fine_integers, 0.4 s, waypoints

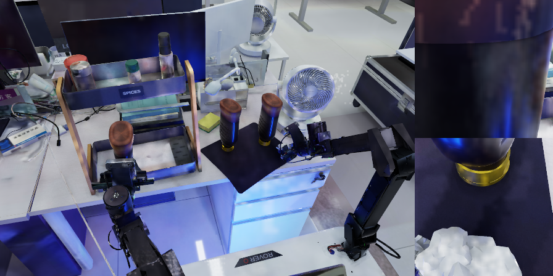R 410 -251 54, 69 29 -66, 38 -93 -2, 44. L 327 342 219, 100 -6 6, -5 -99 -12, 56. Camera -286 236 867, 71 -17 -69, -24 -97 0
40958,-25142,5353,-26642,-5123,-12039,4366,32659,34225,21862,-21213,1892,-22516,5611

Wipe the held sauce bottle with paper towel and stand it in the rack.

42575,-24761,3151,-26580,-5212,-12184,0,35804,39010,20034,-21960,-534,-22026,1563
